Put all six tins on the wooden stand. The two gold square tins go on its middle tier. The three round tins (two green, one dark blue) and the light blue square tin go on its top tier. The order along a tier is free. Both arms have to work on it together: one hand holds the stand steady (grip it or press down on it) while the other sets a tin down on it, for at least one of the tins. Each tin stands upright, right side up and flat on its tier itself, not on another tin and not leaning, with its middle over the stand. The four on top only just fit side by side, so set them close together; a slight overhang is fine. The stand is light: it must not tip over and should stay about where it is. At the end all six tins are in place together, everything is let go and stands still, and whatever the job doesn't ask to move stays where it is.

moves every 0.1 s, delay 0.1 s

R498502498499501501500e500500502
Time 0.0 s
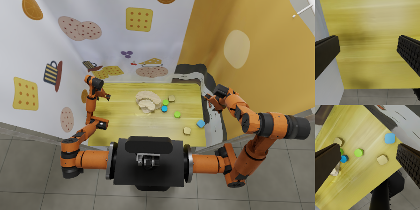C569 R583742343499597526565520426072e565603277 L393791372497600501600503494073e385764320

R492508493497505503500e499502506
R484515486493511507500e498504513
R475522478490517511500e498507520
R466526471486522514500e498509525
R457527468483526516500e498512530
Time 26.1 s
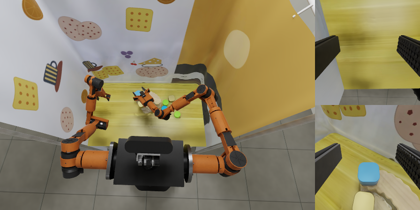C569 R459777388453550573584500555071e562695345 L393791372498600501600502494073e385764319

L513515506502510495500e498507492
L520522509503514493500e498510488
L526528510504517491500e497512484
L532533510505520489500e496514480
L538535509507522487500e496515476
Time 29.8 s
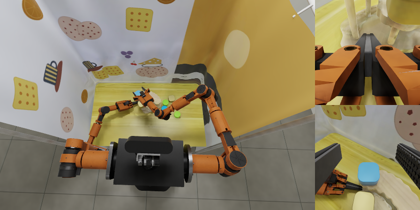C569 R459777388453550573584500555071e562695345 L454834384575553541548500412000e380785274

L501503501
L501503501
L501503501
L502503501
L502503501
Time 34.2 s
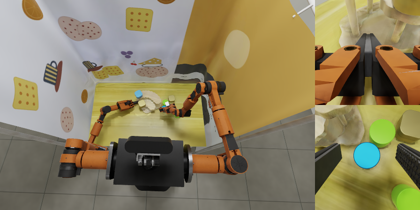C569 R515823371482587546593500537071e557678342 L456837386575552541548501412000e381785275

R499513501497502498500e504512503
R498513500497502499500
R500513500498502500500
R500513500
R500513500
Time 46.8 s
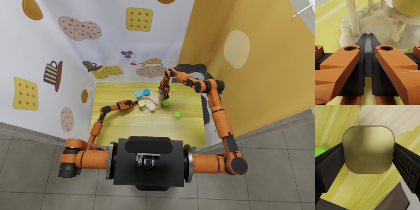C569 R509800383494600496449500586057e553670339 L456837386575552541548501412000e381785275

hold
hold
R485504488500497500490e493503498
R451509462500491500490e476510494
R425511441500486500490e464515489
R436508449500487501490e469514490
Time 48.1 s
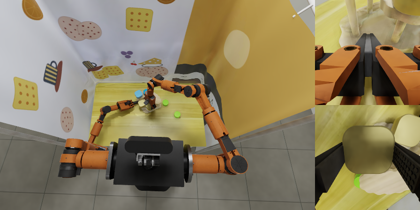C569 R483803363495600495435500576057e541674336 L456837386575552541548501412000e381785275

R501512502
R501512502
R501513501e504516505
R501513500e504517505
R500513500
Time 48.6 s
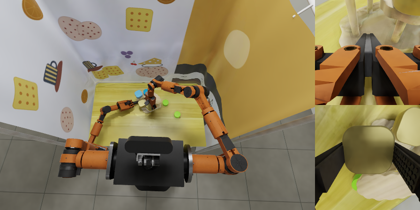C569 R484809365495600495435500576057e542680337 L456837386575552541548501412000e381785275

R500512501
R500512501
R501512501499499500490
R501512503
R501511504
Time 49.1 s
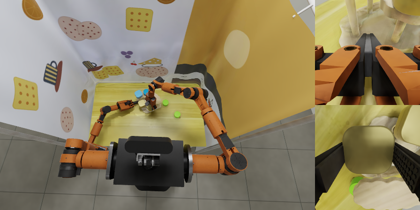C569 R485816366494600495435500576057e542686338 L456837386575552541548501412000e381785275

R501510505
R502510506e504516503
R502509507e504517503
R502509507
R502507506
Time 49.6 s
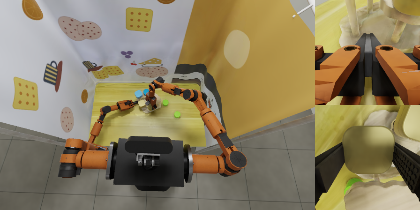C569 R485821369495600495435500576057e543693339 L456837386575552541548501412000e381785275

R501506504
R500503502500500500517
R500501500500500500517
R500500500500500500516
R500500500500500500507
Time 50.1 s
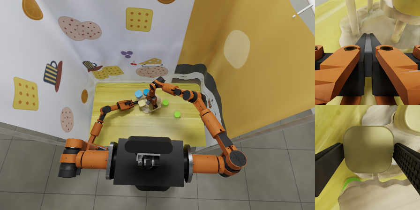C569 R486823371495600495435501576068e543696339 L456837386575552541548501412000e381785275

hold
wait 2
R500489500
R500478500
R509466506
R518459510
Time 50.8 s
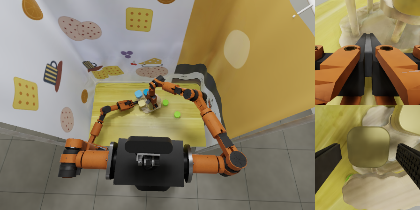C569 R487817371495600495435501576071e545691339 L456837386575552541548501412000e381785275

R530459516
R537463519e538471510
R540465521e540475509
R540466520
R539467519
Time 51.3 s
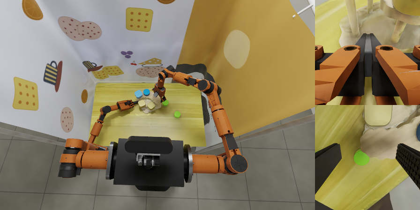C569 R503797378495600495435501576071e560675343 L456837386575552541548501412000e381785275

R537469519
R528476515
R520482510
R510491505
R503497502
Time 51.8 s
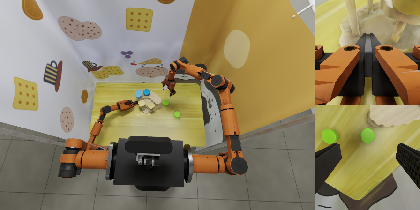C569 R519785385495600495435500576072e573666343 L456837386575552541548501412000e381785275

hold
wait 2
R499503498499501500500e499501500
R494512495498504502500e498505501
R489523490497508505500e498510502
R487532488495512507500e497514503
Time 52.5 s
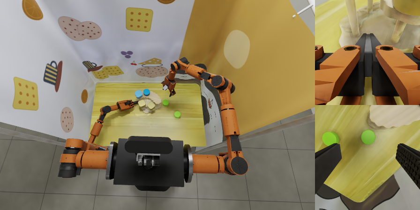C569 R517787384492599493438500579072e573667343 L456837386575552541548501412000e381785275

R487539488494515507500e495518503
R489544491495519506500e494521503
R494545495496521506500e495521503
R500546500497522505500e496521502
R507544505499523503500e496522502
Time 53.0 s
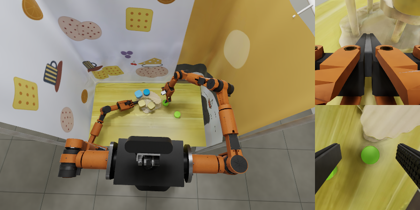C569 R512809380477597491467501594072e571676344 L456837386575552541548501412000e381785275

R512540508500521501500e496520501
R515534509500518500500e496517501
R514526508500514499500e497514500
R510516505501508499500e499508500
R503506501500503500500e499503500
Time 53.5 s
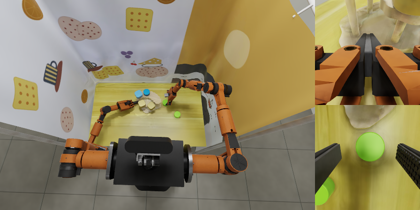C569 R519826384475597499499501600072e569685345 L456837386575552541548501412000e381785275

hold
hold
hold
hold
R500506501
R500511501
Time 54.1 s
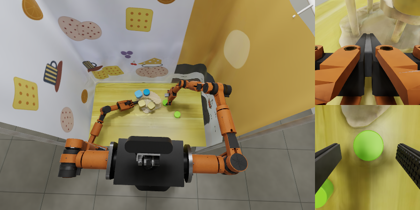C569 R519827384474597500501501600072e569686345 L456837386575552541548501412000e381785275

R500513500
R500513501
R500514500
R499514499
R499513499
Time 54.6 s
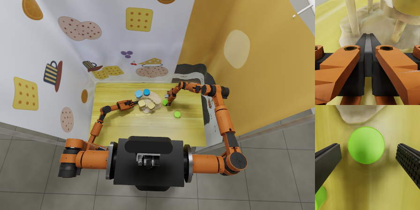C569 R519834385474597500501501600072e568693345 L456837386575552541548501412000e381785275

R499513500
R499512499
R499511499
R499506499501500500460
R500502499501500500460
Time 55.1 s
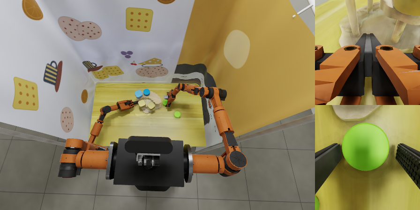C569 R518840385474597500501500600067e568698345 L456837386575552541548501412000e381785275

R500500500500500500460
R500500500500500500460
R500500500500500500460
R500500500500500500460
R500490500
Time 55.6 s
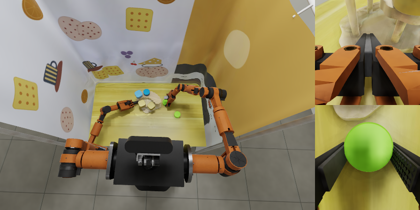C569 R518840384474597500501500600054e568697345 L456837386575552541548501412000e381785275

R500480500
R504465502500503500490
R509454502500506500490
R507448504500509500490
R503446505500511500490
